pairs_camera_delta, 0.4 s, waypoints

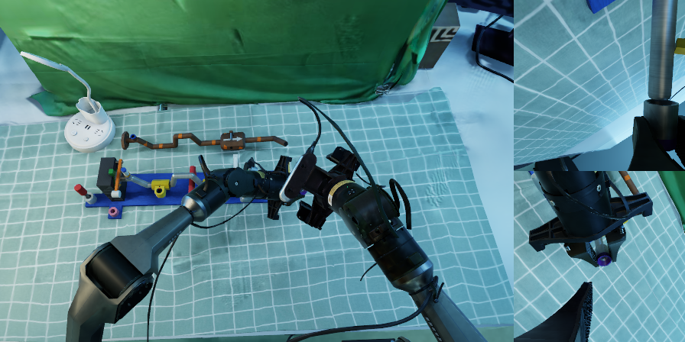R 122 22 702, -13 -16 98, 50 -86 -7, 98. L 101 44 850, 73 10 68, 21 -97 -8, 22. Camera 902, 2 -43 -90

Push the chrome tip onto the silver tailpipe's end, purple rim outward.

R: grip=+1 | L: position x=-3 y=+0 z=+6 rotation rx=+0.1 ry=-0.3 rz=+0.2 grip=-13
